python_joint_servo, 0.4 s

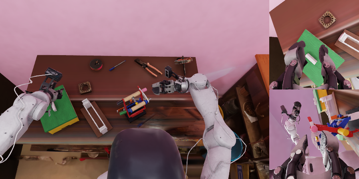R joints -13 -60 19 -39 64 6 82, 546 -109 192, 0 99 -15, -22 -15 -96, 28. L joints 97 24 -100 -109 -6 4 -35, 506 391 263, 68 -5 -73, -35 -89 -27, 28. Camera 78 14 1111, 45 -2 -90, -1 -100 1
right.servo_j([-0.221, -1.041, 0.329, -0.677, 1.116, 0.097, 1.436])
right.gripper.move(0.028)
left.servo_j([1.699, 0.421, -1.742, -1.909, -0.101, 0.068, -0.613])
left.gripper.move(0.028)

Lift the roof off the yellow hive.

left.servo_j([1.286, 0.202, -1.394, -1.828, -0.010, 0.319, -0.862])
